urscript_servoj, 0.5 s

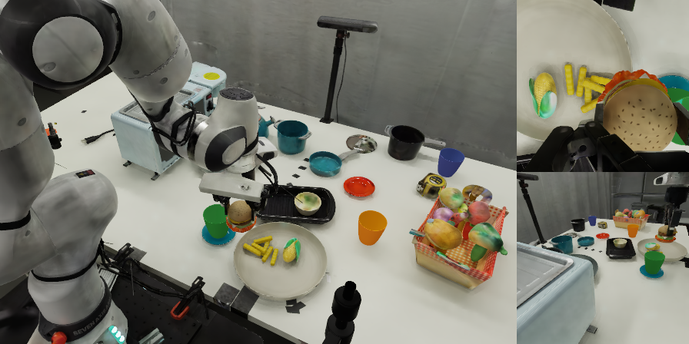R joints 76 -6 -95 -154 -14 154 -20, 393 -120 159, -1 1 -100, -24 97 1, 65. Camera -200 -504 891, 67 37 -64, 49 -87 0
servoj([1.3208, -0.1105, -1.6661, -2.6812, -0.2451, 2.6908, -0.3548])
rq_move(66)

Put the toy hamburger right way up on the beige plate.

servoj([1.5936, -0.2429, -2.1281, -2.6315, -0.5160, 2.7338, -0.2661])
rq_move(183)
